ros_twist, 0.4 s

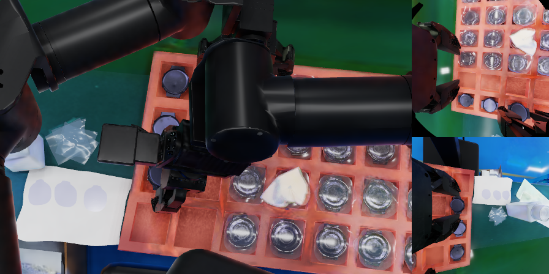R 282 123 12, -1 33 -94, 100 1 -1, 55. L 468 5 8, -1 -2 -100, -2 100 -2, 76. Camera 149 37 906, 22 2 -98, 10 -100 0

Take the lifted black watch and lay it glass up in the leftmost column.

right_twist: {linear: {x: 0.000, y: 0.000, z: -0.004}, angular: {x: 0.00, y: 0.00, z: 0.01}}
right_gripper: {position: 0.014}
left_twist: {linear: {x: 0.000, y: 0.003, z: -0.003}, angular: {x: -0.01, y: -0.01, z: 0.01}}
left_gripper: {position: 0.076}
